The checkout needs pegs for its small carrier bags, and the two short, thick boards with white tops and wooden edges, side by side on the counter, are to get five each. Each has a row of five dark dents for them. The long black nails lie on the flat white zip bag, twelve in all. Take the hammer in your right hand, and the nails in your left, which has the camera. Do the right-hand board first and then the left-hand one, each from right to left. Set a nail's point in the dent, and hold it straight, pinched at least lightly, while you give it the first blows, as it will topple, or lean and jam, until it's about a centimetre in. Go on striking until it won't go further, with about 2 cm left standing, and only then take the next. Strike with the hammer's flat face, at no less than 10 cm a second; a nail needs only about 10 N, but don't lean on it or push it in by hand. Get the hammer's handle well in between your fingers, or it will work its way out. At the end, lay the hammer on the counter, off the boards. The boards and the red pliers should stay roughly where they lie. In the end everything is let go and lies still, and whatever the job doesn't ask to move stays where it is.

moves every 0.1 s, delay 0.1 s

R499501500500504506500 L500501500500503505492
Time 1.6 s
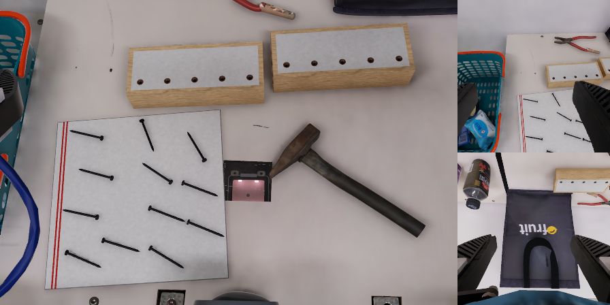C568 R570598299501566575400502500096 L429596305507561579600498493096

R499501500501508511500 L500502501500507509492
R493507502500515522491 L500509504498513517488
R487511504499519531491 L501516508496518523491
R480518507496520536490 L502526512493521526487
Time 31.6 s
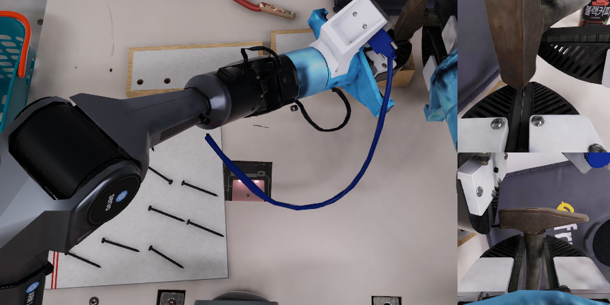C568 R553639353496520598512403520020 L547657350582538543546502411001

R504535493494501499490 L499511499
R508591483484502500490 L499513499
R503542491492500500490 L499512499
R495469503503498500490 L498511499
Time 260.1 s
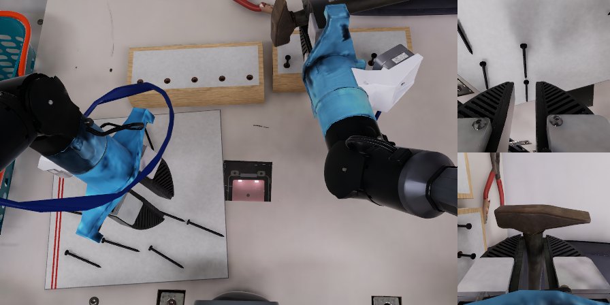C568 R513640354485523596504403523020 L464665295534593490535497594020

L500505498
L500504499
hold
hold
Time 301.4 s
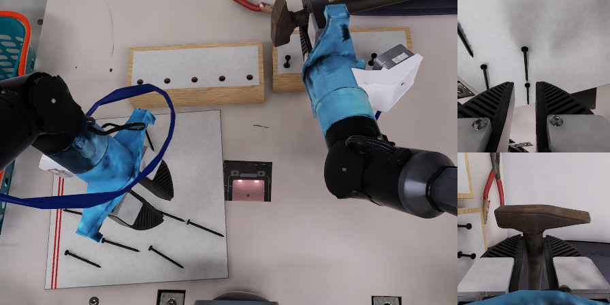C568 R513640354485523596504403523020 L464666295533593488536499593020

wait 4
L500494501503500499500
L500489501506499499500
L500495501502499499500
L500504500498500501500
L499506499497500501500
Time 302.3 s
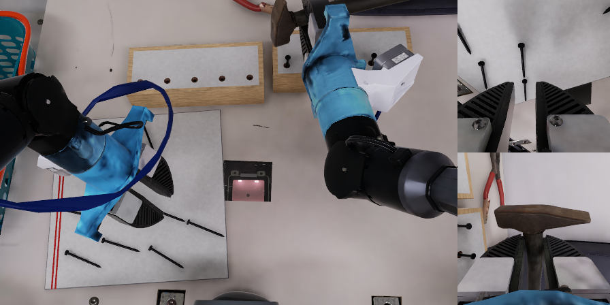C568 R513640354485523596504403523020 L464664296534593490536497593020

L499504499
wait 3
L500495500503500499500
L500490500505500499500
L500496500502500500500
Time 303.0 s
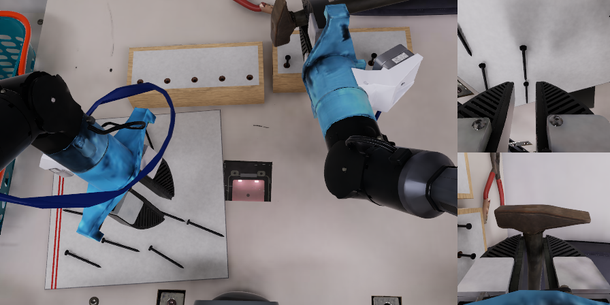C568 R513640354485523596504403523020 L464665296534593489536498593020

L499505499498500501500
L499506498497500501500
L499504499
hold
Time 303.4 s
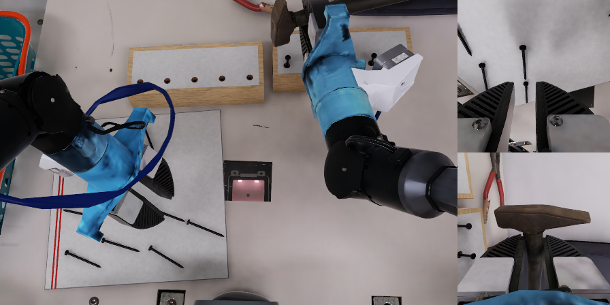C568 R513640354485523596504403523020 L464666296534593488536499593020

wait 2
L500495500503500499500
L500490500506500499500
L500496500502500500500
L500505499498500501500
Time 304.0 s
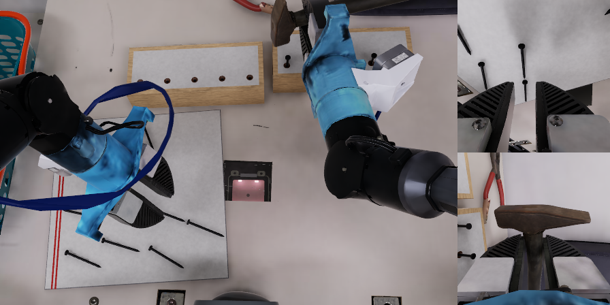C568 R513640354485523596504403523020 L464664296535593490536496593020

L499507498497500501500
L499504499
hold
hold
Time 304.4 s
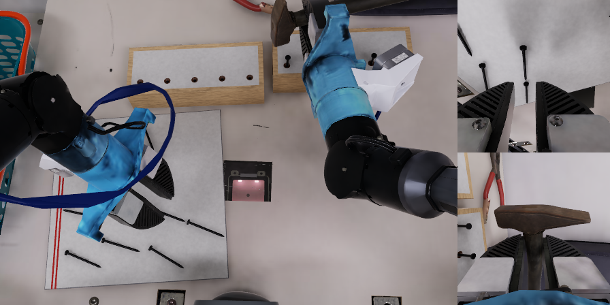C568 R513640354485523596504403523020 L464666295534593488536499593020

hold
L500495500503500499500
L500490500505500499500
L500496500502500500500
L500505499498500501500
L499506499497500501500
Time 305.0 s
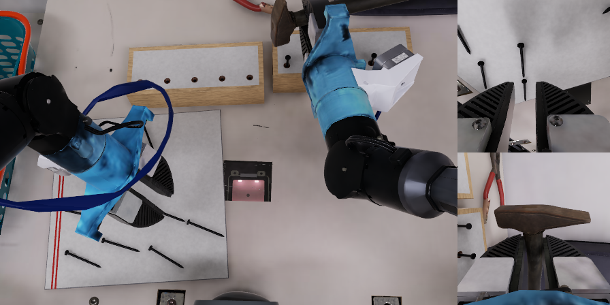C568 R513640354485523596504403523020 L464664296535593490536496593020

L499504499
hold
hold
hold
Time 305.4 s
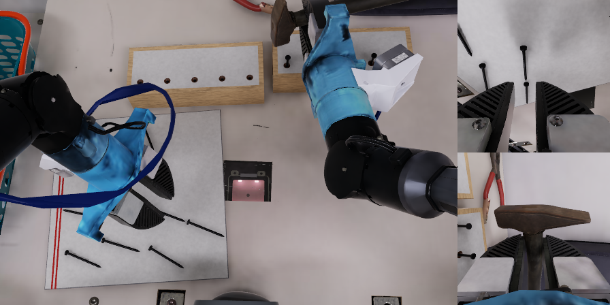C568 R513640354485523596504403523020 L464666295534593488536499593020

L500495500503500499500
L500490500506500499500
L500496500502500500500
L500505499498500501500
L499507498497500501500
L499505499
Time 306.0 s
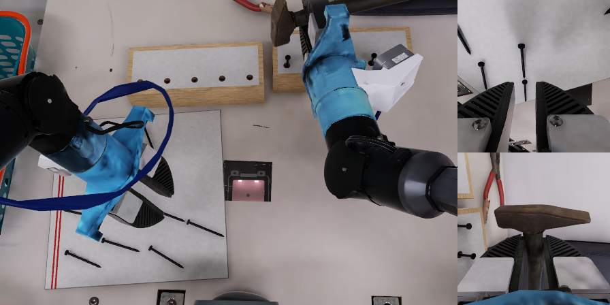C568 R513640354485523596504403523020 L464665296534593489536497593020

hold
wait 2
L500495500503500499500
L500490500505500499500
L500496500502500500500
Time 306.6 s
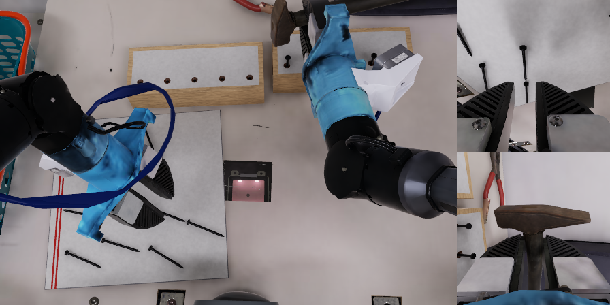C568 R513640354485523596504403523020 L464665296534593489536498593020

L500505499498500501500
L499506499497500501500
L499504499
hold
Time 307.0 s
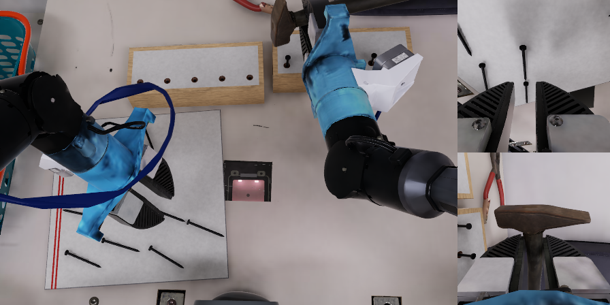C568 R513640354485523596504403523020 L464666296534593488536499593020

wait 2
L500495501503500499500
L500489501506500499500
L500496500502500499500
L499504499498500501500
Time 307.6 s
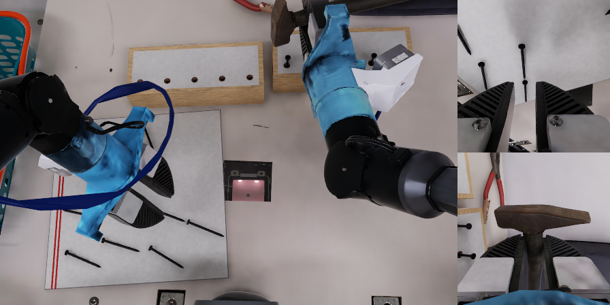C568 R513640354485523596504403523020 L464664296534593490536497593020

L499506499497500501500
L500505499
hold
hold
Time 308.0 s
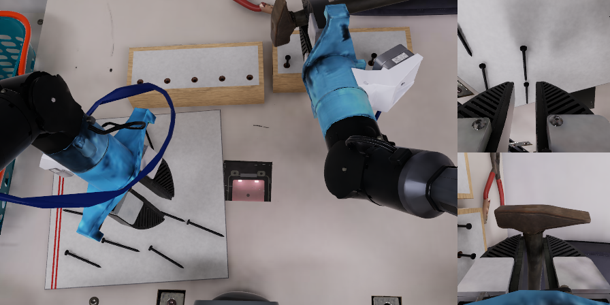C568 R513640354485523596504403523020 L464666295534593488536499593020

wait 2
L500494501503500499500
L500489501506500498500
L500495500502500499500
L500504499498500501500
L500506498497500501500
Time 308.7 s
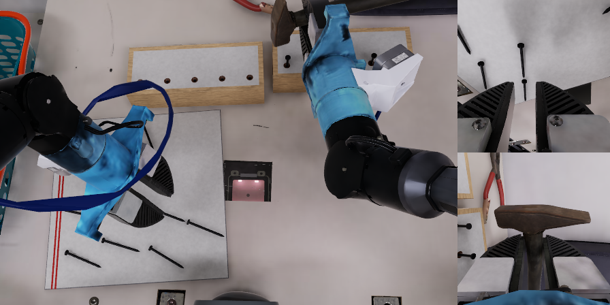C568 R513640354485523596504403523020 L464664296534593490536497593020

L500504499
hold
hold
hold
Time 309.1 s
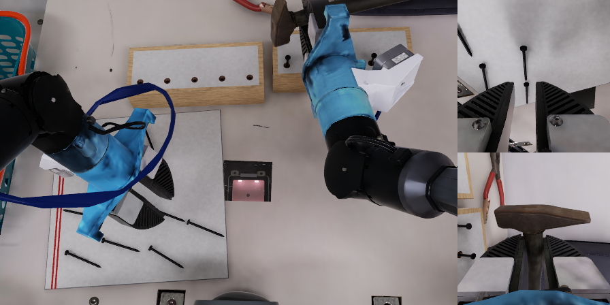C568 R513640354485523596504403523020 L464666295534593488536499593020

hold
L500495501503500499500
L500489501505500498500
L500496500502500499500
L500504499498500501500
L499505499
L500504499
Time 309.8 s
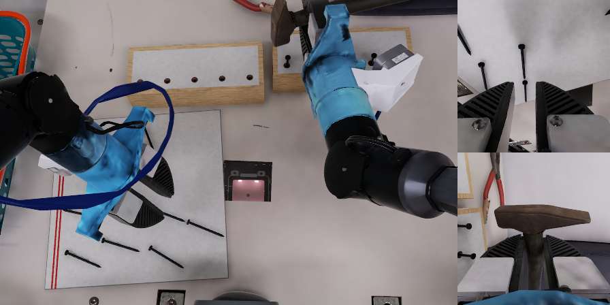C568 R513640354485523596504403523020 L464665296534593489536498593020

hold
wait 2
L499495500503500499500
L499489500505500498500
L500495500502500499500
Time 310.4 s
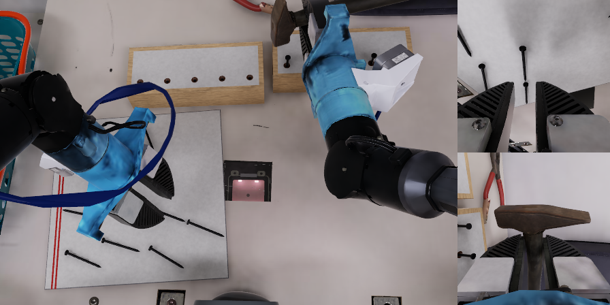C568 R513640354485523596504403523020 L464665296534593489536498593020

L500505498498500501500
L500506498497500501500
L500504498
hold
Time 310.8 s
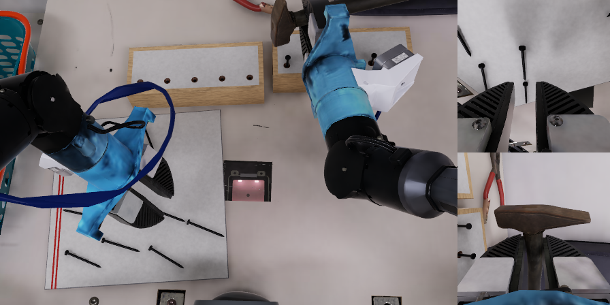C568 R513640354485523596504403523020 L464665296534593489536498593020

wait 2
L500495500502500499500
L500490500505500498500
L500496500502500499500
L500504498498500500500
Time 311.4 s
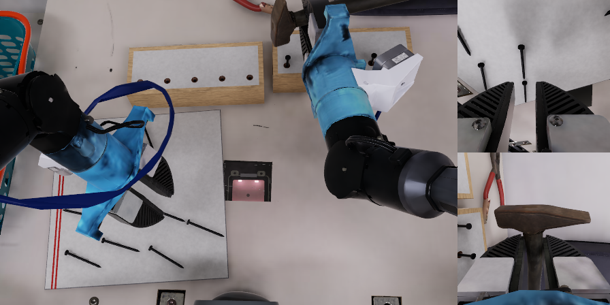C568 R513640354485523596504403523020 L464665296534593490536497593020

L500506498497500501500
L500504498
L500502499
hold
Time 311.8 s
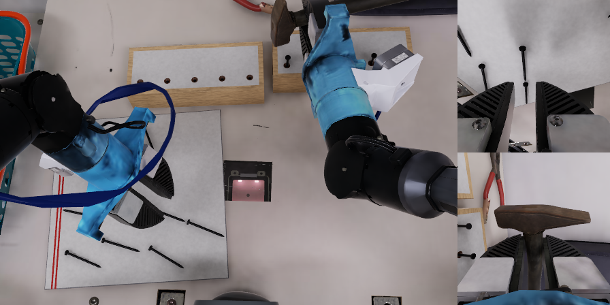C568 R513640354485523596504403523020 L464666296534593488536499593020

hold
L500495500502500499500
L500490500505500498500
L500496500502500499500
L500504499498500500500
L500506498497500501500
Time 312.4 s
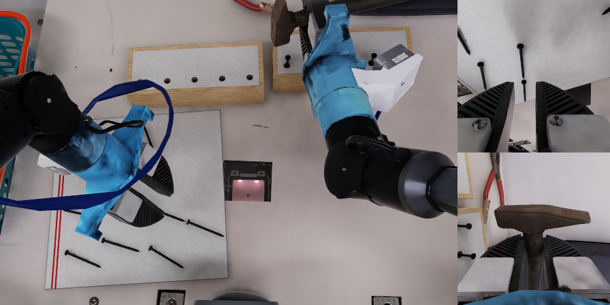C568 R513640354485523596504403523020 L464664296534593491536496593020

L500504498
hold
hold
hold
